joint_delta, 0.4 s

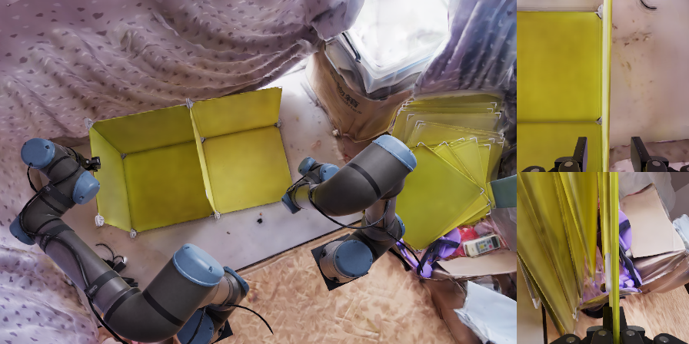R joints -73 -112 -142 -81 71 114, 137 -459 124, -73 -57 -36, -57 23 79, 4. L joints -62 -99 -89 -75 85 217, 589 406 414, 12 0 -99, 17 98 2, 41. Camera 69 29 1606, 24 -10 -96, -39 -92 0

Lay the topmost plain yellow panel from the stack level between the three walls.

R538609551328528521496 L552523524429471550499
